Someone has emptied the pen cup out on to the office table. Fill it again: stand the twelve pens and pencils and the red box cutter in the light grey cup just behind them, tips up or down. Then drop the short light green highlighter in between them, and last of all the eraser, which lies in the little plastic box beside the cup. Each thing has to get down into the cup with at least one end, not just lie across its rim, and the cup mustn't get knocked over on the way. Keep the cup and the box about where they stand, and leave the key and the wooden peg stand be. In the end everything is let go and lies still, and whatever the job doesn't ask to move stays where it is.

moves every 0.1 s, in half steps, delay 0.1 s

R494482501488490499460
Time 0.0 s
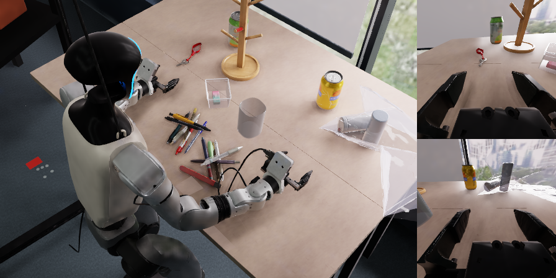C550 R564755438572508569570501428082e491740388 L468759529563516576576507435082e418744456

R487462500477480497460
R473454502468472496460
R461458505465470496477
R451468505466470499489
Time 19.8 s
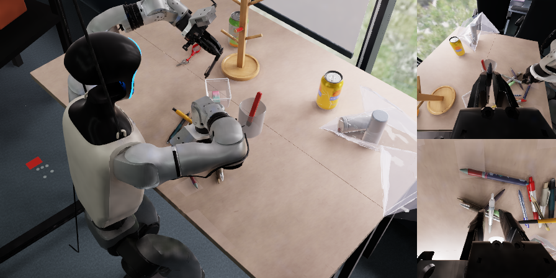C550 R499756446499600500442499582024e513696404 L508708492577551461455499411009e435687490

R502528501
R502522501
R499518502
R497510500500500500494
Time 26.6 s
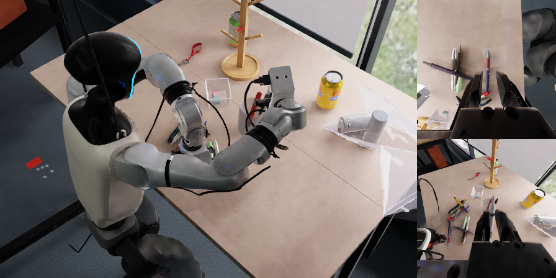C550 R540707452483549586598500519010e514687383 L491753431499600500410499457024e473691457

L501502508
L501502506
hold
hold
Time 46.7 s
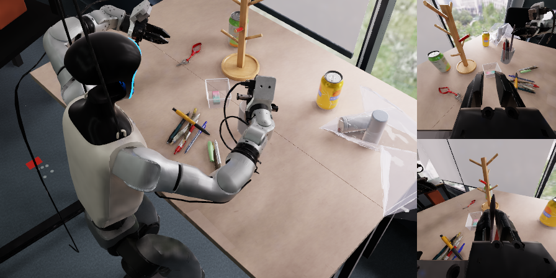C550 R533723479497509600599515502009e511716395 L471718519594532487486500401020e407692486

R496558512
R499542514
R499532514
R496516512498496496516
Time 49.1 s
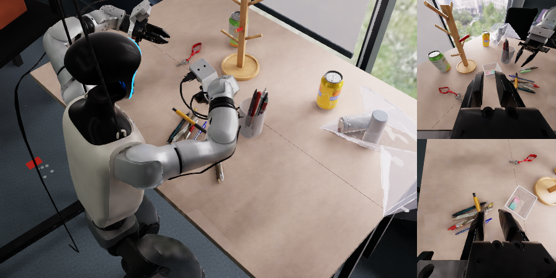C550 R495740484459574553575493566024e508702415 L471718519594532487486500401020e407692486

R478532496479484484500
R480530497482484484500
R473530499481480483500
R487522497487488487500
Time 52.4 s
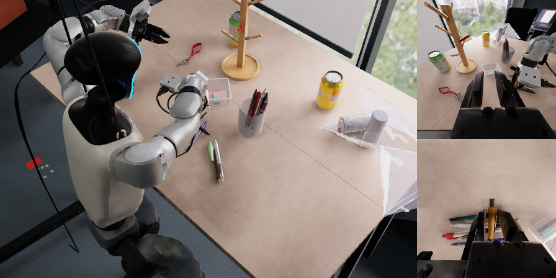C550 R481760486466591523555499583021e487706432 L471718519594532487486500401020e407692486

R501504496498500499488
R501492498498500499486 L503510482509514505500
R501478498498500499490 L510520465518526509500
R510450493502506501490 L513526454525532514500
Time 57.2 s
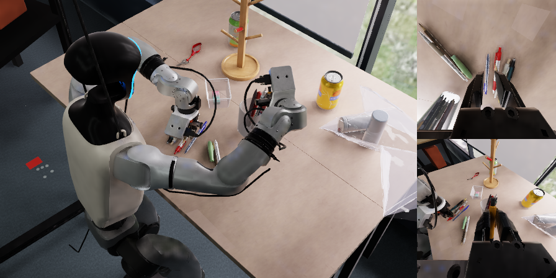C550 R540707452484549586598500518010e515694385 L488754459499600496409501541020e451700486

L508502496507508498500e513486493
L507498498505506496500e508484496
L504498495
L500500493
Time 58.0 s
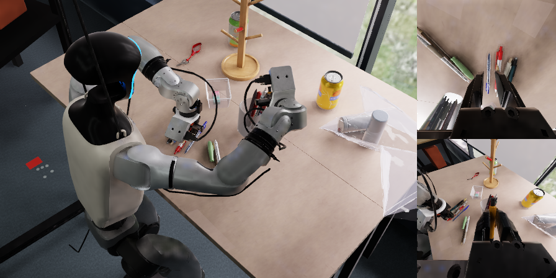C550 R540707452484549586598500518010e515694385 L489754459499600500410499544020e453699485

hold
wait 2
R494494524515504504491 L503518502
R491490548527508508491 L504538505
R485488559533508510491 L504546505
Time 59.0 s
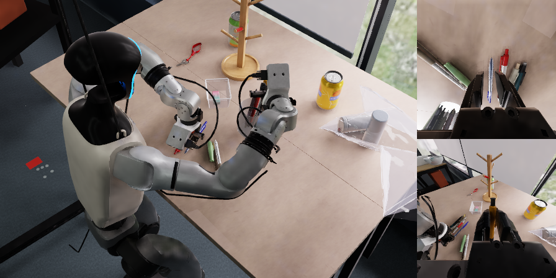C550 R538706464487528595599505512010e515701388 L489762459500600500411500545020e454703484

R489482547532510507491 L499520504
R490482545531510506491 L499512502
R489480544531508509491 L499508502
R489492547531508509491 L499504502502500501488
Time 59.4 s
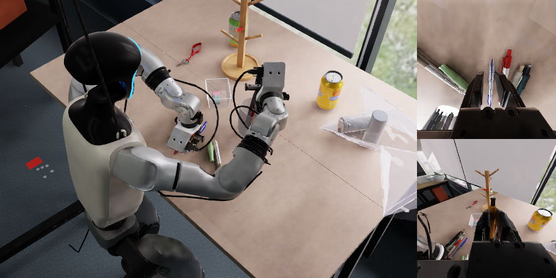C550 R536704472492511599599509507010e514708391 L490765459500600500411500545020e454705483

R489504547533510510491 L498504503500500500488
R493528535522508504507 L498488503500500500487
R499544522511506499500 L499472504500498500493
R500566507502504494500 L500456500496494499494
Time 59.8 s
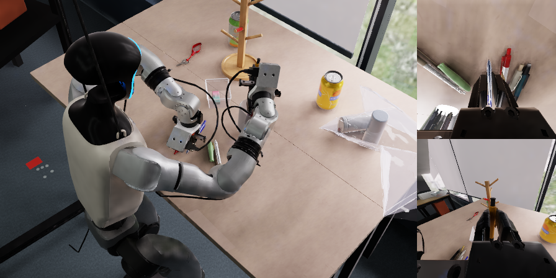C550 R534707480496494600599515505010e511715396 L489764460500600501411499545008e454704484

R492582501 L500446500490488497494
R490562500 L497460500488488499494
R490558500 L502456501482482497494
R490564500 L505450504476472494494
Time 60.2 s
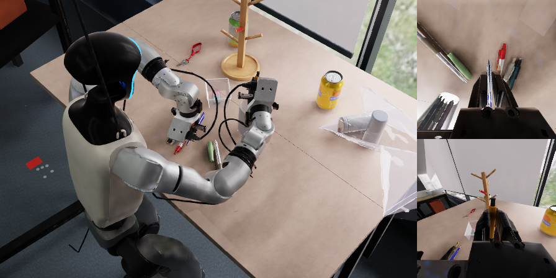C550 R534718480499493600599515502010e509721397 L489757461502600497408503539008e451700486

R494570505 L507440510472464491494
R498558509 L510438510470464490494
R501544511 L513440513467464490494
R503530510 L516440512467464490494
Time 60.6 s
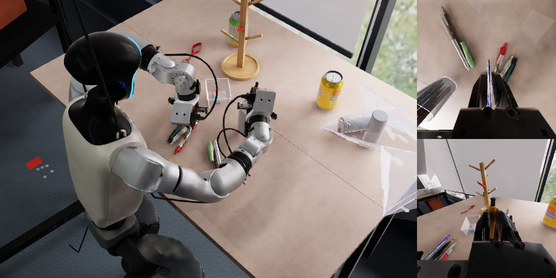C550 R535728481499493600599515502010e506724400 L490747464509598484402512519008e445698489

R500516507498496496514 L518444516467464490494
R495508504498496496510 L520444520467462490494
R494490505498496496505 L519446525467462490494
R492474507 L520444526467462490494
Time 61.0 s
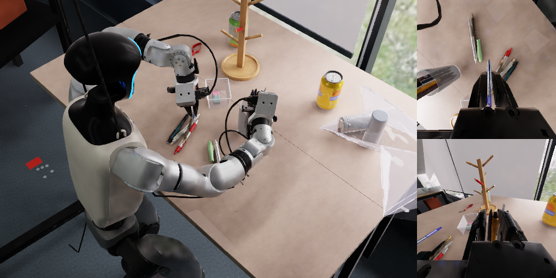C550 R536730481499493600599515502021e506723402 L492739468519593470402519495008e439696490

R494458485489494494500 L522448527469464488494
R494450462482492491500 L523450526470464490494
R491456463482492494500 L517464521478472493494
R484478455481490495500 L517464521478474493494
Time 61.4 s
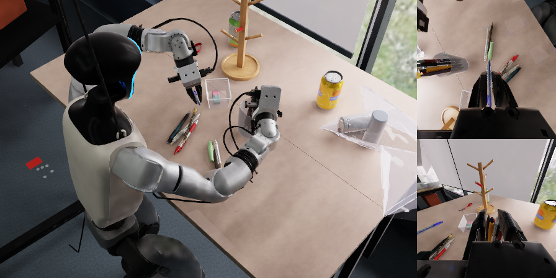C550 R538723477498500600600510502020e509720396 L495731472531586460406521472008e436695491

R491490440478492496500 L519462525476472492494
R496492439481494495500 L516466522478474493494
R494498440481492495500 L517464523478474493494
R497506432481490495500 L518462526476472492494
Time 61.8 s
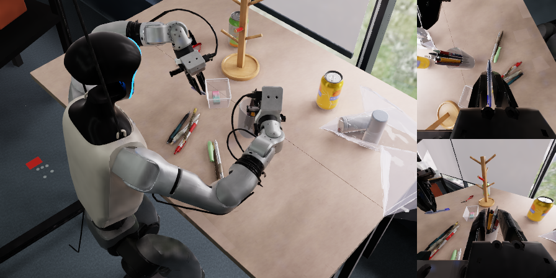C550 R538721467495513599600506504020e512716386 L497726476541580456412521456008e435695491

R502506436481494495500e496486456 L516466525478474493494
R500510437481494495500 L518464526476472492494
R503512431479494491500 L519464527476470492494
R508514433479496491500 L518466526478474493494
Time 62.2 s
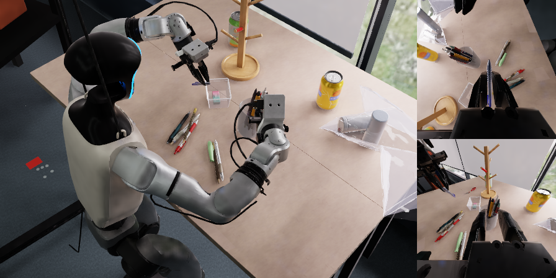C550 R538722456491524597600505508020e511713378 L500721480550573454421518441008e435694491

R504516435480494493500 L518466526478474493494
R504520432479494494500 L519464527476474492494
R508520433479496491500 L519464522479476491494
R504510462488496493500 L519462525477474490494
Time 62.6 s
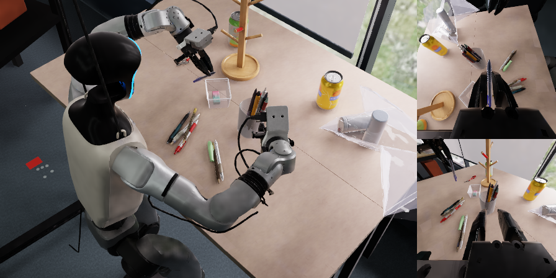C550 R539724444490536593599502510020e510709372 L503717484560566455432512428008e435694491

R499506484495498496500 L519462525479474491494
R499504494 L519464525479476491494
R502504494 L513474515486486492494
R502504494 L511476511488488493494
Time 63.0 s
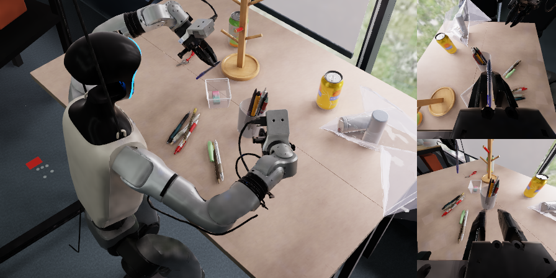C550 R539725442489538592599501511020e509707370 L505713488568559457443506418008e436694491

R502504494 L510478510489488494494
R502502497 L509478512488488496494
R501502498 L510478510489490494494
L510478510489490494494
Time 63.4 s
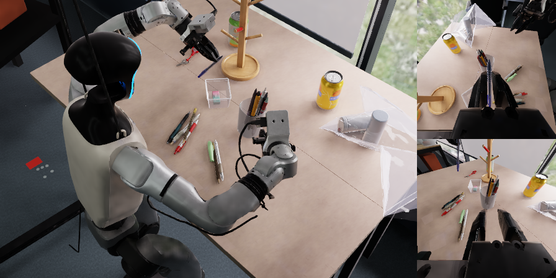C550 R539725441489539592599501511020e509707370 L507711490572556459449503414008e436694491

L510478510489490494494
L508480509489490494494
L505484504494494495494
L503488500496498495494
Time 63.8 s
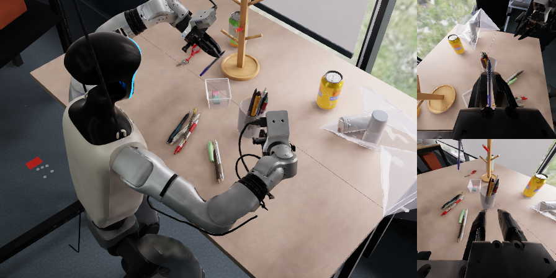C550 R539725441490539591599501511020e509707370 L508709492576553461454500411008e437693491

L501492498
L501492498
L500492497
L500494500
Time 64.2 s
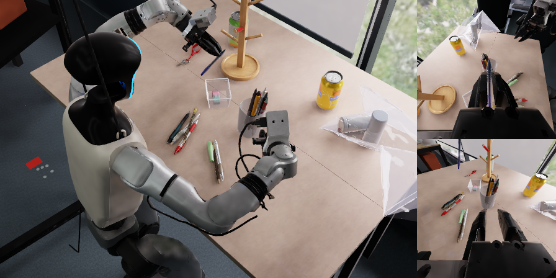C550 R539725441490539591599501511020e509707370 L508708492576552462455500411008e437693491

hold
hold
hold
L520494487493496492494
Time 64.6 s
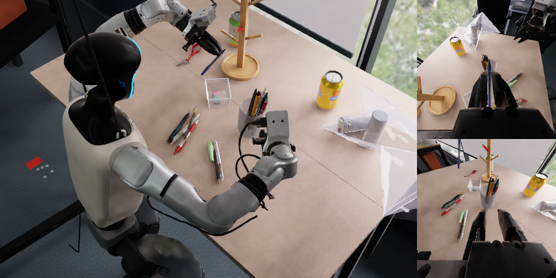C550 R539725441490539591599501511020e509707370 L508708492577551461455500411008e437694491

L541490476487490485494
L549488469485488481494
L546486470485490481494
L541484473487490480494
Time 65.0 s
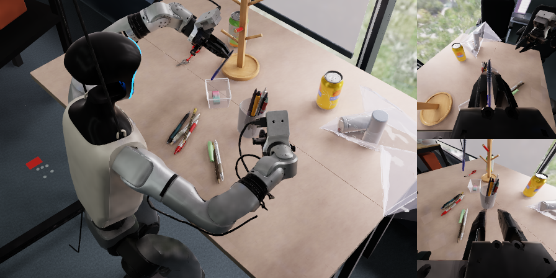C550 R539725441490539591599501511020e509707370 L515707489583542463460497408008e439697490

L542486472486492479494
L540486471486492479494
L542486472487492480494
L541486473489490479494
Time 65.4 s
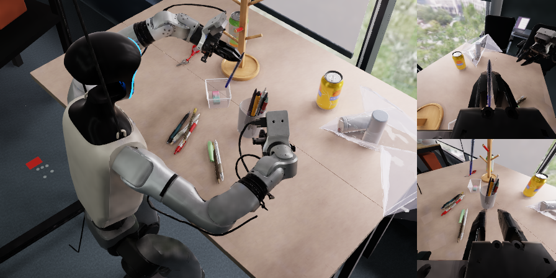C550 R539725441490539591599501511020e509707370 L522706485589529465465493406008e442701489

L539488472489490479494
L542496469487490477494
L543504467487490477494
L532526474492494484507
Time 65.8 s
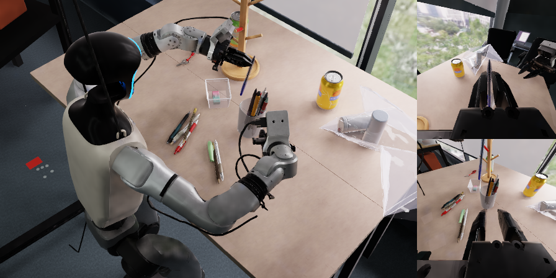C550 R539725441490539591599501511020e509707370 L530707480594516469471489405008e446707487

L521542483499498492500
L507562490505500496500
L502578491
L497562490
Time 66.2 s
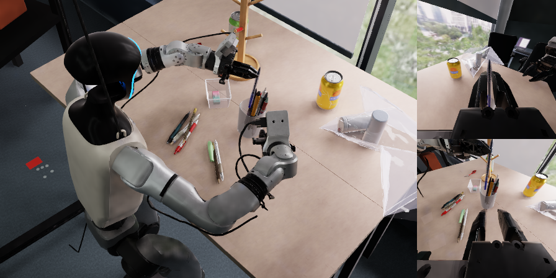C550 R539725441490539591599501511020e509707370 L533716477595511471473486405008e447714485

L499558489
L499564489
L505566491
L510556497
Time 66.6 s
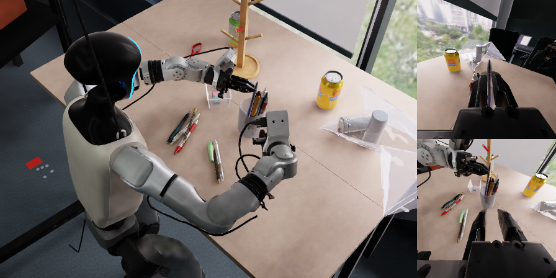C550 R539725441490539591599501511020e509707370 L532727477595511471473486405008e446720482

L513540500
L513532500
L508518496504502501514
L505504491504504501514
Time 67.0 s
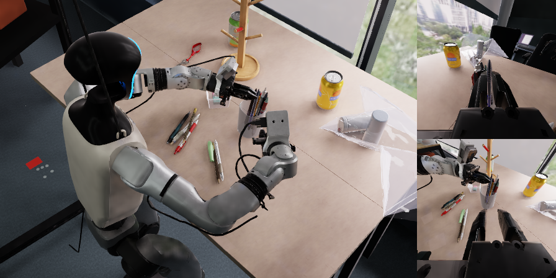C550 R539725441490539591599501511020e509707370 L534734478595511472474486405010e448722480

L505482491506504499509
L506470492506504499500
L493464490515514504500
L481464485523524510500
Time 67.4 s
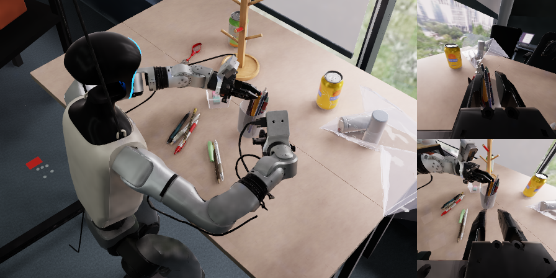C550 R539725441490539591599501511020e509707370 L535732479595512472473489404020e448721481

L467476480531530516500
L460492469532534517500
L455506470534534518500
L455510473535534517500
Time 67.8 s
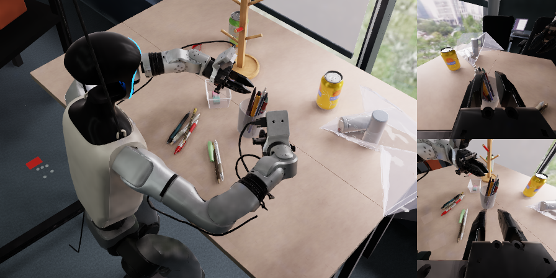C550 R539725441490539591599501511020e509707370 L529728478589524461460500408020e446715485

L457514474535532517500e487482510
L456518476535532517500e488484509
L457518480535532517500
L455518486535530517500
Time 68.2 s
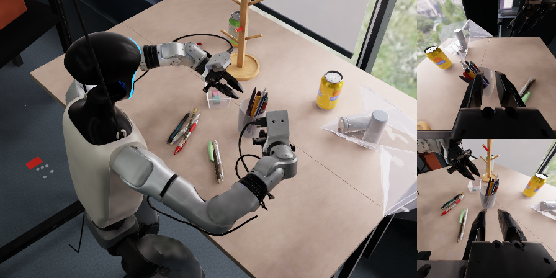C550 R539725441490539591599501511020e509707370 L521729475578540451443512419020e443711487

L456522481535532517500
L456524481535532517500
L457526484535530517500
L457526484535530517500
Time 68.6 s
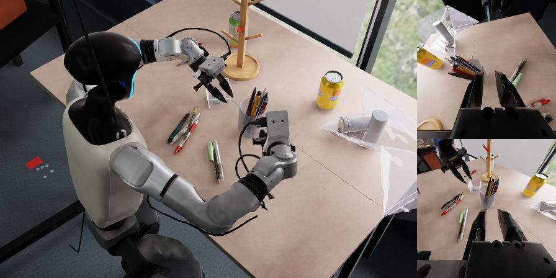C550 R539725441490539591599501511020e509707370 L514732473564557448428520433020e441707489

L457526487535530517500
L457526487535532517500
L457526490536530515500
L459526488536530515500
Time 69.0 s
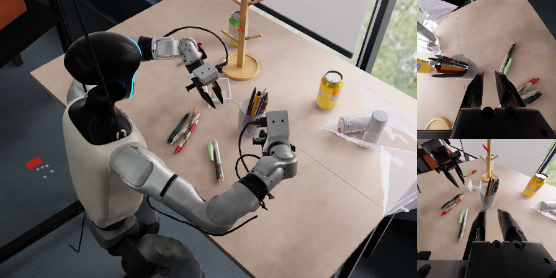C550 R539725441490539591599501511020e509707370 L507735471549572450416523451020e440704490

L457528490536530515500
L459530491535530517500
L459530494535528517500
L459530494535530517500
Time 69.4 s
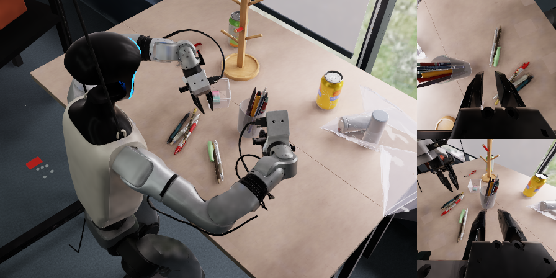C550 R539725441490539591599501511020e509707370 L500739469533584458407523472020e440701490

L458530495537528518500
L458530495538528517500
L461530495536528515500
L461532495535530517500
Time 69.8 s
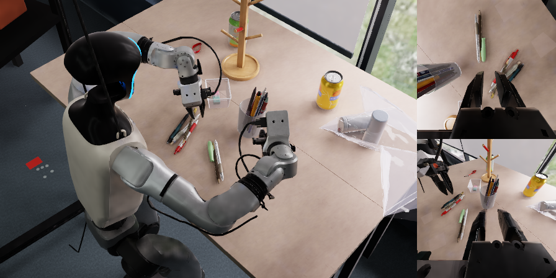C550 R539725441490539591599501511020e509707370 L494743468518594471402517492020e441699490

L476522499524520511500
L477520500523518510500
L480520500521516509500
L478520499524518508500
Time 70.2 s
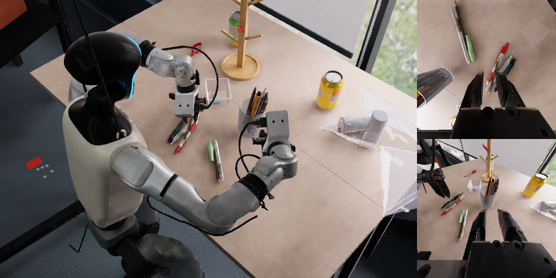C550 R539725441490539591599501511020e509707370 L489746466509598482401510507020e443698489

L486514502516512505500
L490512503515510504500
L492514501514510505500
L492516501516512505500
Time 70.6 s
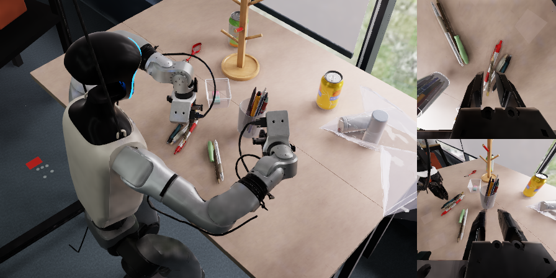C550 R539725441490539591599501511020e509707370 L487748466504599490401505515020e445698489

L490516503516512505500
L490516503516512505500
L492512504512508504500
L496506505509504502500e508488496
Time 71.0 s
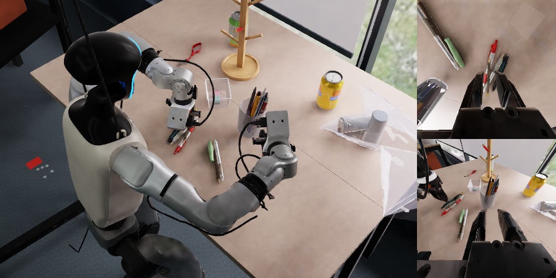C550 R539725441490539591599501511020e509707370 L485751465500600497402500522020e447698488

L499502504e504486498
hold
L496506499
hold
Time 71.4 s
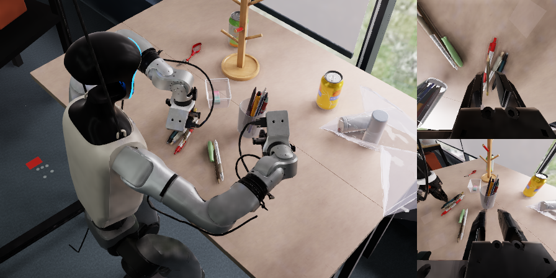C550 R539725441490539591599501511020e509707370 L485751466499600499403500523020e448696488

hold
hold
hold
hold
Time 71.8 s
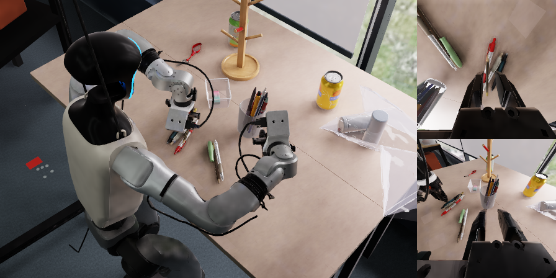C550 R539725441490539591599501511020e509707370 L485751466499600500403499523020e448696488

hold
L501508511510500497500
L504518521516500495500
L505524529525502494500
L504526534526500492500
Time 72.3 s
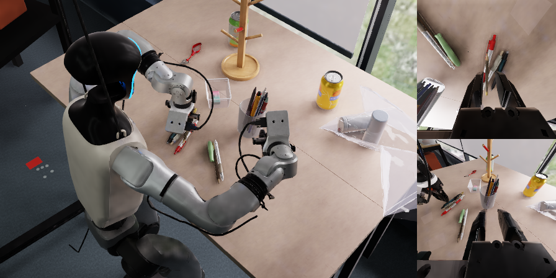C550 R539725441490539591599501511020e509707370 L485753467500600505403499523020e448697487

R488504503497486490500 L503530525519500495500
R474510508496472482500 L502534517510500497500
R464516510496464476500 L501534508
R460520512496462476500 L501530511
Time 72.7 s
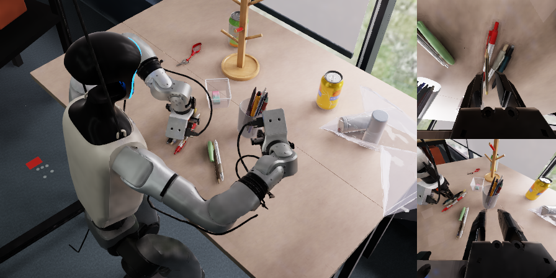C550 R537725442484541590598494520020e510708371 L485758470502599514403499524020e450699487

R460520512495460474500 L501522508
R462520513495460474500 L501518506
R460522512495460474500 L499510504501500498494
R460520512494462475500 L500506503501500498494
